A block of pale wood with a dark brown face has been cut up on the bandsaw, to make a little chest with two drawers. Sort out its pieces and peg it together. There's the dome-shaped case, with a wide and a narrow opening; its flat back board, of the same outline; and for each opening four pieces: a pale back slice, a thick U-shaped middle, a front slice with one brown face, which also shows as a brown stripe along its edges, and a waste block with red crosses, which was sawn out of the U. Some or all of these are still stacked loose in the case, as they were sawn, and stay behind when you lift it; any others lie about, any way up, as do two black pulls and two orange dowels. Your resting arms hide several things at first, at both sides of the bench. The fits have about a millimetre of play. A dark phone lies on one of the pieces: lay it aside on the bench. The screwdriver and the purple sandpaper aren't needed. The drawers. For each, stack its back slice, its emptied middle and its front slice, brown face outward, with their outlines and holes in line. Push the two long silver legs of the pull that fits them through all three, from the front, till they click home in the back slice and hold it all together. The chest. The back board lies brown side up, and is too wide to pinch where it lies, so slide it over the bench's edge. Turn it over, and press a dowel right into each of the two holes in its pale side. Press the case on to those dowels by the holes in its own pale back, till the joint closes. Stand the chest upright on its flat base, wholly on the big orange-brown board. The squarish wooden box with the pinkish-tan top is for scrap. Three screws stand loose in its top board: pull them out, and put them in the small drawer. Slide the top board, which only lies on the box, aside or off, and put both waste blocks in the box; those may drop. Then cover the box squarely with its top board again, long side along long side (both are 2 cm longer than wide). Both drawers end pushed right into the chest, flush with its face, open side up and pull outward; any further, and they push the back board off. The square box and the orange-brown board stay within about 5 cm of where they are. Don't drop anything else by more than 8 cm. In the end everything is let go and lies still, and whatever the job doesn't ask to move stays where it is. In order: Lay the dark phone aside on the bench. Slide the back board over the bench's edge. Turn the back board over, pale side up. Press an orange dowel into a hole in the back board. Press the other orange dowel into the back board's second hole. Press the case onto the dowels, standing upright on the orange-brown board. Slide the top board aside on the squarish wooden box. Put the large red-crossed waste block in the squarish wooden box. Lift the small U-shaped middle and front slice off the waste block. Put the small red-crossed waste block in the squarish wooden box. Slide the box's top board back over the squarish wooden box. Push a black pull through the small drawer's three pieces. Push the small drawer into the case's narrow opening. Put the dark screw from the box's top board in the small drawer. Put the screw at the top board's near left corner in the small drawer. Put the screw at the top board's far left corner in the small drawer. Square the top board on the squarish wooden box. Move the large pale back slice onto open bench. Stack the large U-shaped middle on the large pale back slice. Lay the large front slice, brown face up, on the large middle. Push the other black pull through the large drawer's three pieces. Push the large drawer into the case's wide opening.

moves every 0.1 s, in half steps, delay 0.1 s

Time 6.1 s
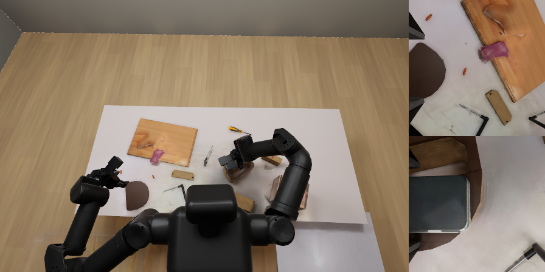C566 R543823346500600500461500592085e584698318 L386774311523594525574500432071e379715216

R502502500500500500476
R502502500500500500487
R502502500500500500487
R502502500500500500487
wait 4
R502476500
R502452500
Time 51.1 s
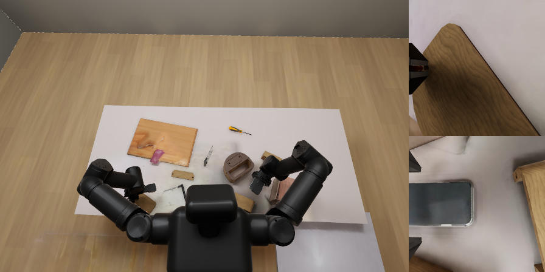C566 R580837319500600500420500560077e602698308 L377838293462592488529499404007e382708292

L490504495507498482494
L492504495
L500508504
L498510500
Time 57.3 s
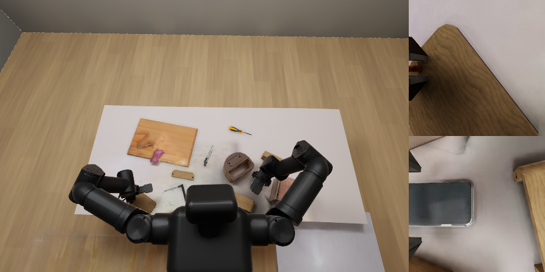C566 R580837319500600500420500560077e602698308 L376840292472596491529499404020e378705287

hold
L506484502
L510466503
L515454507
L515450509
L547468521502498498500
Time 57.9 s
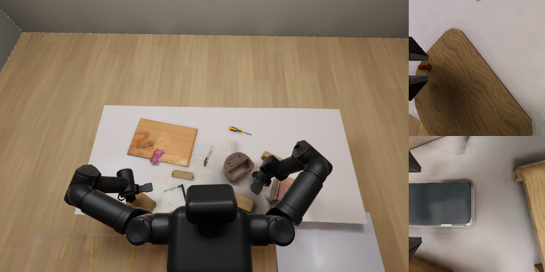C566 R580837319500600500420500560077e602698308 L378833293472596490529499404020e376701285

L580486531504498496500
L607494539503500492500
L613496537503500492500
L615496540503500492530
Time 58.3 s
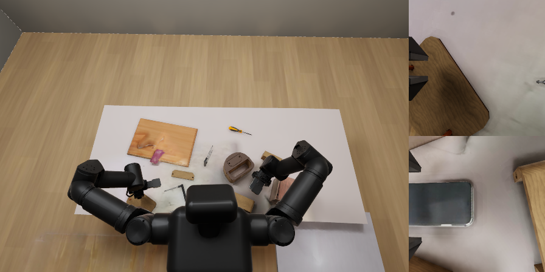C566 R580837319500600500420500560077e602698308 L394829298475596492532500405020e379701290

L617496538501500492530
L615496540503500492540
L613496543505500492536
L613496541504500494540
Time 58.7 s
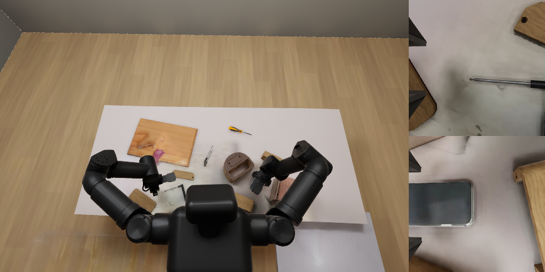C566 R580837319500600500420500560077e602698308 L417827306480598493533500405063e388705301

L615496540504498494532
L615496540503498492519e559526542
L613496539503500492508
L615496538503498492500
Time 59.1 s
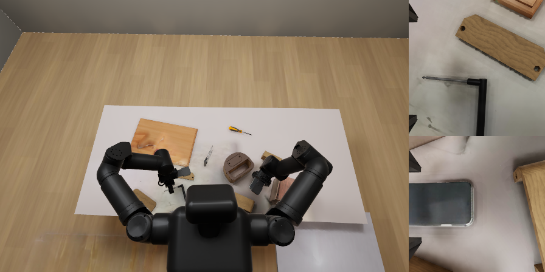C566 R580837319500600500420500560077e602698308 L440826314485599495534501406102e400709310

L615496538503498492500
L613494541504498494500
L615494538504498494500
L615496538503498492500
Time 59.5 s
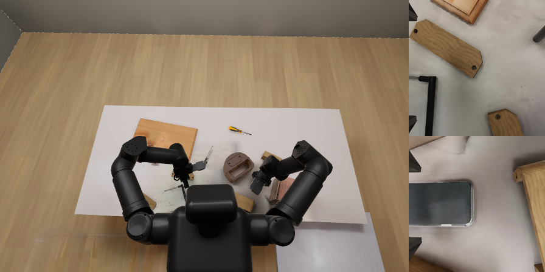C566 R580837319500600500420500560077e602698308 L462825322490599497535501406103e415712318

L615496538503498492500
L613488537503496492500
L613480535505496490500
L605470535511494479500
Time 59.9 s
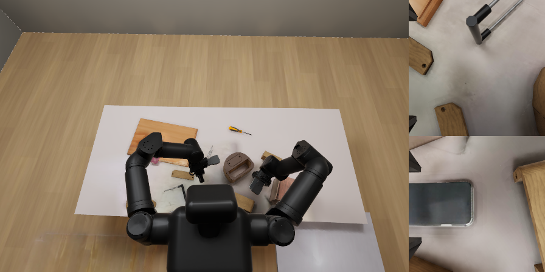C566 R580837319500600500420500560077e602698308 L485823329495600500537502407103e430714322

L600462533514490469500
L602476531514488467500
L610492533516488467500
L614500530514488467500
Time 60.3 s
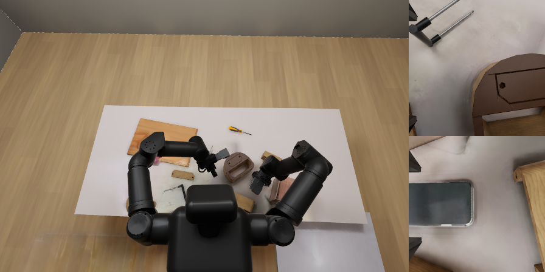C566 R580837319500600500420500560077e602698308 L503817337513599509543503410103e433714322

L614502532514488465500
L610502533514490467500e527554482
L604502527512490469500e533556480
L579516517508490475500
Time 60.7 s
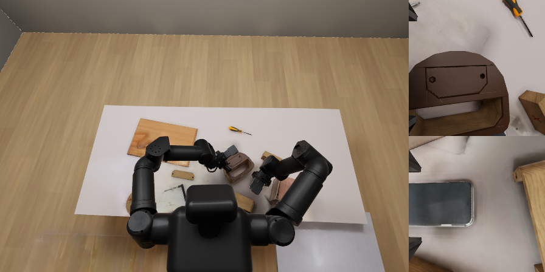C566 R580837319500600500420500560077e602698308 L529816346537590524551502414103e438724319

L553530509507494482500
L522524503501496492500
L506512496
hold
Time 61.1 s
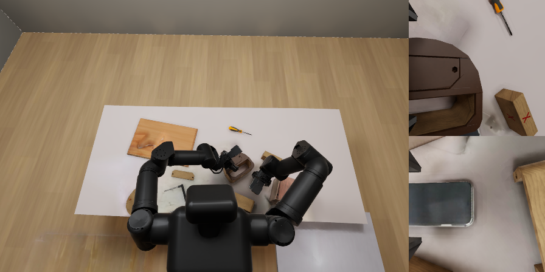C566 R580837319500600500420500560077e602698308 L538820348545584529554500416103e442730316

hold
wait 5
L506514504
L513528509
L510522505
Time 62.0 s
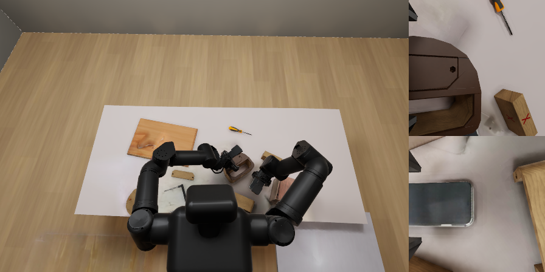C566 R580837319500600500420500560077e602698308 L539821348545584529555499416103e444731316

L506520506
L509520507
L508520505e513520487
L506516504e507520487
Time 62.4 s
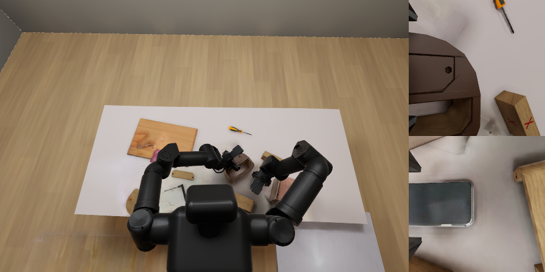C566 R580837319500600500420500560077e602698308 L541825350545584529555499417103e447733315

L508512501
L508512503
L508512505
L506514504
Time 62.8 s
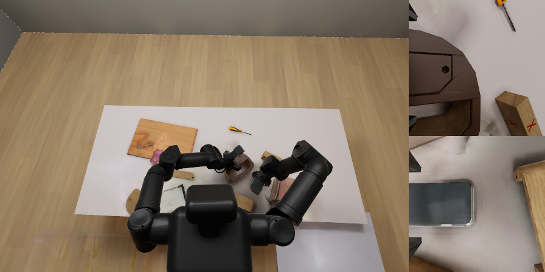C566 R580837319500600500420500560077e602698308 L543828351545584529555499416103e450736313

L502510502
L500504500502502500466
L498500500502502500466e494510494
L498502498500502500475e496510494
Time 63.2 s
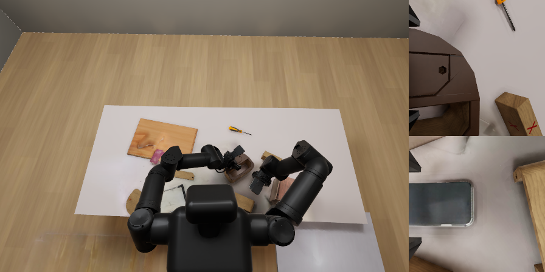C566 R580837319500600500420500560077e602698308 L543829351545584530555500416089e451736312

L498502498498500500487
L500502498500500500486
L500502498500500500486
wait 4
L500484498
L500468498
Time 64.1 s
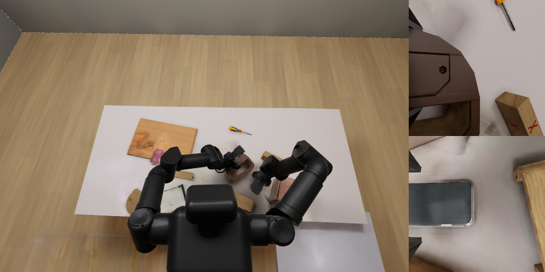C566 R580837319500600500420500560077e602698308 L543829351545584529554500416083e451737312

L502452504
L509442509
L509442509
L509444507
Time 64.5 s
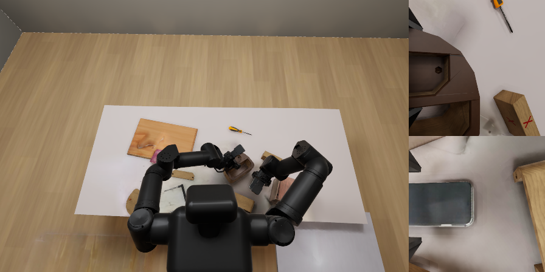C566 R580837319500600500420500560077e602698308 L542824350544585529554500416083e448735314

L509444509
L509442509e484490507
L509442507e484490507
L508444505
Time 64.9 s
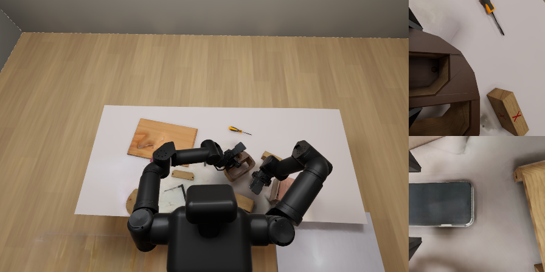C566 R580837319500600500420500560077e602698308 L542815350544585529554501416083e445732315

L508444505
L509442509
L509442509
L507444508
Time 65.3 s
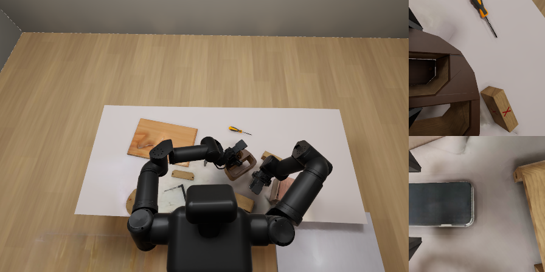C566 R580837319500600500420500560077e602698308 L542806350544585529554500416083e443729317

L507442508
L509442507
L476456502502490496490
L442472498502482496490
